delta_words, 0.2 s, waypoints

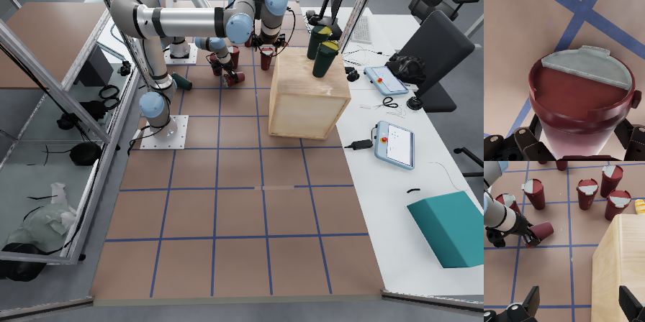R 119 588 925, 1 87 50, 100 0 0, 89. L -44 950 1166, 27 95 16, -52 0 85, 78. Camera 993, 1 87 48, 100 -1 0

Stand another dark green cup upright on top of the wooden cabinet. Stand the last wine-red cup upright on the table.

R left 84 down 32 away 64 tipnear 11 ccw 14 tipright 1 L right 0 close 40
